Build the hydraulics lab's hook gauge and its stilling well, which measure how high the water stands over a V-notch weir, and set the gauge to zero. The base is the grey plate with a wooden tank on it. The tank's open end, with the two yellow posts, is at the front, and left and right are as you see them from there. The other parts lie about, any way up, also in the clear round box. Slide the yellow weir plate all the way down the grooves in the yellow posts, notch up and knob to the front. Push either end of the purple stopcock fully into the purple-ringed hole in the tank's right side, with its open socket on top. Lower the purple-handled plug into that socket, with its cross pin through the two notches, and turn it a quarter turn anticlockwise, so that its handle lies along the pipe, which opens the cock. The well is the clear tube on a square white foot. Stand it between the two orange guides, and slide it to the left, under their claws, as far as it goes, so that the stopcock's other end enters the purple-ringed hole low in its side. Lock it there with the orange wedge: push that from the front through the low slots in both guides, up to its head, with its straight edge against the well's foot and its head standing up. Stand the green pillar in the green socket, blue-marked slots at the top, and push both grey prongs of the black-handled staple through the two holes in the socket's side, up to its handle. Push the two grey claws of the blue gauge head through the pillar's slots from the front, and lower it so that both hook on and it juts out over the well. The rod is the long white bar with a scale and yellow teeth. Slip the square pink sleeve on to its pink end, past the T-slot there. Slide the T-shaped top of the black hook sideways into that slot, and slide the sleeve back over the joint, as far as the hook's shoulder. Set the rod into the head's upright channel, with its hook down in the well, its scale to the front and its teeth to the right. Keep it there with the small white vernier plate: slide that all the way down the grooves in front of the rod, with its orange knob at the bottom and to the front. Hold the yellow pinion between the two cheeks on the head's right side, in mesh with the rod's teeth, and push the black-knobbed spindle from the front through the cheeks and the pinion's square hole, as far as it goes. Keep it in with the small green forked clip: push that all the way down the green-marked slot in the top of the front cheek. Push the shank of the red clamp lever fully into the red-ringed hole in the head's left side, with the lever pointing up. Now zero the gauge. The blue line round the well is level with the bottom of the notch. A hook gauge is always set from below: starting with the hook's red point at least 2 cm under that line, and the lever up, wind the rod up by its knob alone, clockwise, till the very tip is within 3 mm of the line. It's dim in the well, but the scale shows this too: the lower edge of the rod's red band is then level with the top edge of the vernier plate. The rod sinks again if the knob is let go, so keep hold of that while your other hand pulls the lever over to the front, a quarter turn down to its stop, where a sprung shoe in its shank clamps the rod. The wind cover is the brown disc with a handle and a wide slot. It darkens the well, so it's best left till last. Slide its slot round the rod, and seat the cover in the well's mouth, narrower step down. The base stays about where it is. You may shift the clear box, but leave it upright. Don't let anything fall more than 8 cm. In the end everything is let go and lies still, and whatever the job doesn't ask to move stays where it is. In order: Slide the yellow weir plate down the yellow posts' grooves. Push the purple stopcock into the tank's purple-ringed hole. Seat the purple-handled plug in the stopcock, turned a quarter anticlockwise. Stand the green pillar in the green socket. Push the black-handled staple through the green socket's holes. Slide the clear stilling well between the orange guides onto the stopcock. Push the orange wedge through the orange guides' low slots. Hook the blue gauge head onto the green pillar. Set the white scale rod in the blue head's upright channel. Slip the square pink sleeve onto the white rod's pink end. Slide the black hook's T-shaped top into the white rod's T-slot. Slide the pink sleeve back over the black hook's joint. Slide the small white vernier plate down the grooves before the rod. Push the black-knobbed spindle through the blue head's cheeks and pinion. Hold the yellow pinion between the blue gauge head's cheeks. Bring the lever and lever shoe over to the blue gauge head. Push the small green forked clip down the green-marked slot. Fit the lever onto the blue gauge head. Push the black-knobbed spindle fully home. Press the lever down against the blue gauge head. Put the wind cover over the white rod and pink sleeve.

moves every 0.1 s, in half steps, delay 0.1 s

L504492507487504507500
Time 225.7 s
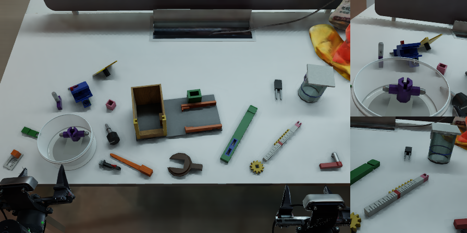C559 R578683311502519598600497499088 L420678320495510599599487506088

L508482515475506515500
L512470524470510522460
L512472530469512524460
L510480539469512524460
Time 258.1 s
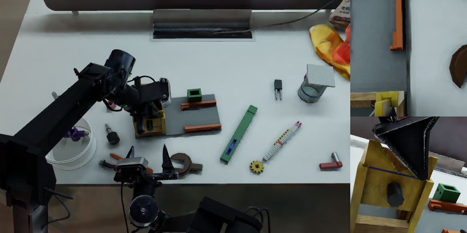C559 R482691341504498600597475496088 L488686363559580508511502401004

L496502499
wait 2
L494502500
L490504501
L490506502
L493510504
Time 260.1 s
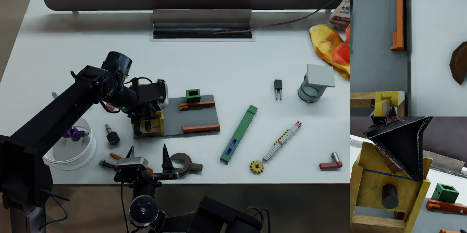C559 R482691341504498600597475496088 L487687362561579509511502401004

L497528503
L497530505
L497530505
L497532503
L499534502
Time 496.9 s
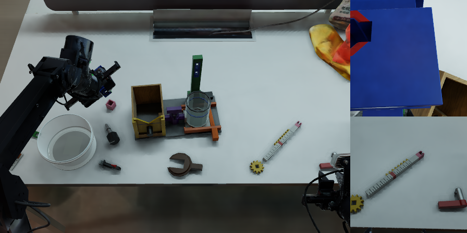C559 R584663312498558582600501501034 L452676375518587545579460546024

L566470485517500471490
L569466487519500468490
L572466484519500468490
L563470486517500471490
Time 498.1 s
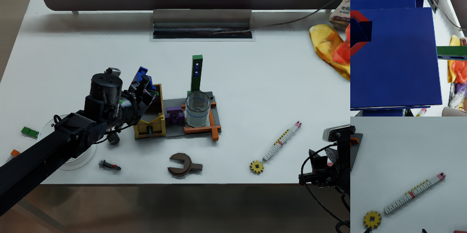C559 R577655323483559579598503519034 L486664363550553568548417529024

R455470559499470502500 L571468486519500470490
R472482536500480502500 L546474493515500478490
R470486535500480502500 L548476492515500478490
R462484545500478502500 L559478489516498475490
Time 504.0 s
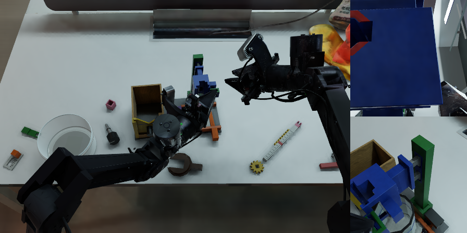C559 R533653370426553542556513582034 L525666367562499578501400498024

L500504500
L500504500
L500504500
L500504500
L500504500
L500504500
hold
L500504500
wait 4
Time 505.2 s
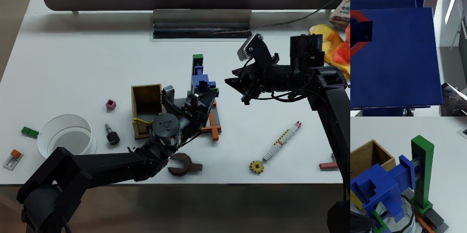C559 R533653370426553542556513582034 L525667367563500578501400499024

hold
L500500506
L499500513
L500500516
L500500515
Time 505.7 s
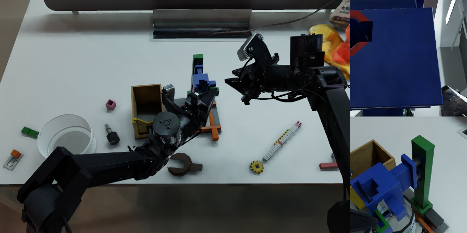C559 R533653370426553542556513582034 L525667368563500578501400499024

L500498515
L500498515
L500498508
L499496504
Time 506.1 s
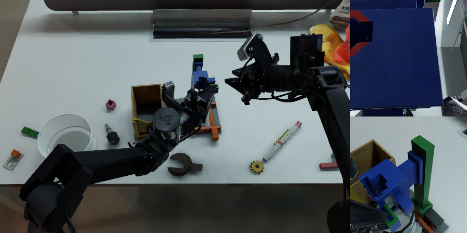C559 R533653370426553542556513582034 L525667370563501578502400500024

L499492502
L500492502
L500492500
L500492502
L499492502
L500492502
L500492500
L498492500
L498494500
L498494500
hold
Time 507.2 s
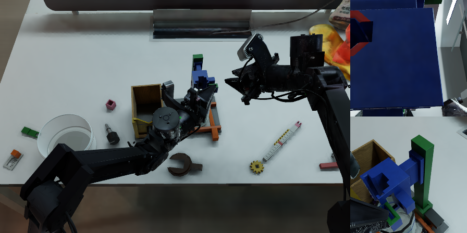C559 R533653370426553542556513582034 L525667371563500578501400500024

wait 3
L499504502
L499508502
L500512500
L500516500
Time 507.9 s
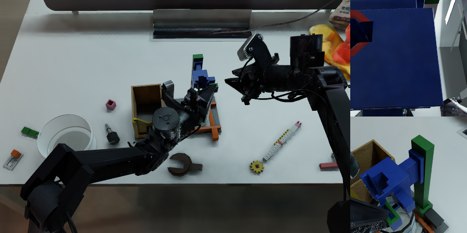C559 R533653370426553542556513582034 L525667371563500578501400499024

L500518500
L500522500
L500520500
L500520500494502501490
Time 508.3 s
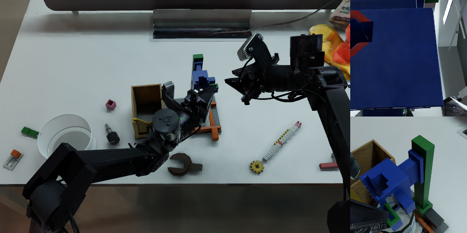C559 R533653370426553542556513582034 L525667371562498578501400497024

L500518500492502502490
L500520500492502502490
L500520500492502502490
L500520500492502502490
L500518500494502501490
L500518500494500501490
L500518500494500501490
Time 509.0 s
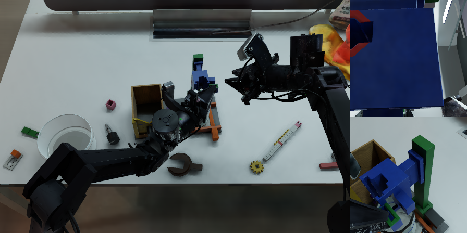C559 R533653370426553542556513582034 L525667371563498578501400497024

L500516500494500501490
L500516500494500501490
L500516500
L500516500
L500514500
L500514500
L500514500
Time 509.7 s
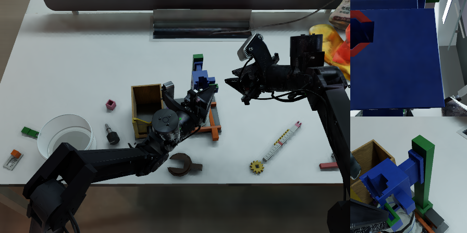C559 R533653370426553542556513582034 L525667371563498578500400497024

L500512500
L500512500
L500512500
L500512500
L500512500
L500512500
L500512500
L500508500
L500504500495500503490
L500500500494500501490
L500490500
L500480500500500502490
L500476500
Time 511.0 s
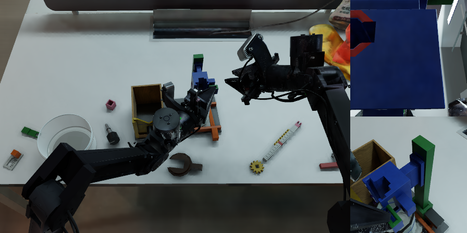C559 R533653370426553542556513582034 L525669371563502578501400502024

L500478500
L500478500
L500478500
L500480500
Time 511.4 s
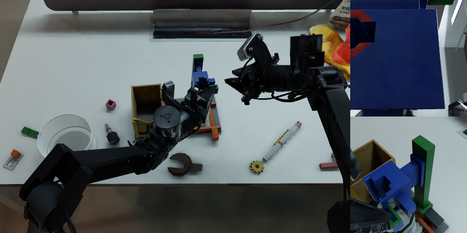C559 R533653370426553542556513582034 L525668371563504578502400504024

L500478500
L500478500
L500480498
L500480500
L500482500
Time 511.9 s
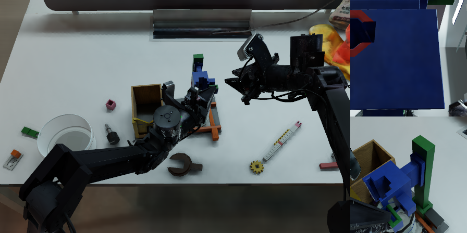C559 R533653370426553542556513582034 L525668371563505577503400504024

L500482500
L500482500
L500484500
L500484500
L500484500
L500484500
L500486500
L500486500
L498486500
L498488500
L500488500
L500488500
L498488500
L498490500
L500490500
L500490500
L500490500
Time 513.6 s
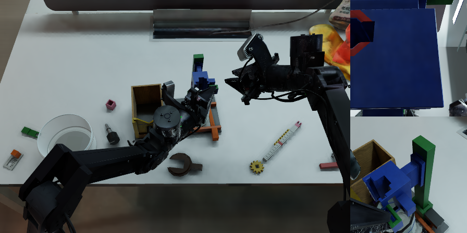C559 R533653370426553542556513582034 L525668371563504578503400503024

L500490500
L500490500
L500492500
L500492500
L500492500
L500492500
L500492500
L500492500
L500494500
L500494500
L500494500
L500494500
L500494500
L500494500
L500498500
L500502500
L500506500
L502510500
L502514500
L502516501
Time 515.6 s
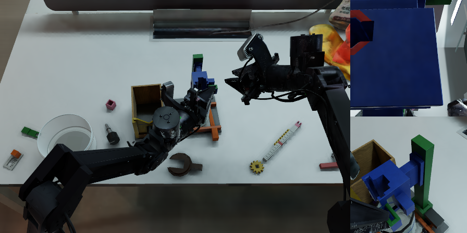C559 R533653370426553542556513582034 L525667371563501578501400500024

L504538501493500504490
L504536501491500504490
L502536501491500504490
L502538501491502506490
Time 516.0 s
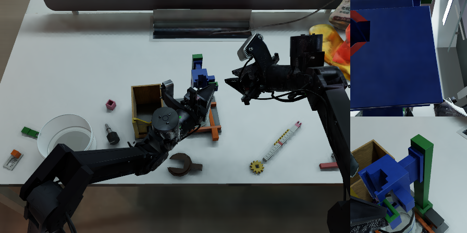C559 R533653370426553542556513582034 L525665371562498578500400498024

L502536501491502506490
L504534499491502504490
L504534499491502504490
L504532499491502504490
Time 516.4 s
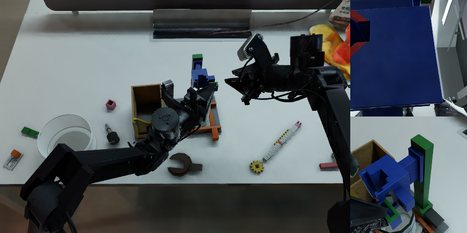C559 R533653370426553542556513582034 L525666371562498578500400497024

L504530499491502504490
L504528499491502504490
L504528499491502504490
L503526497491502504490
L501526498491502504490
L501524498491502504490
L501524498493502504490
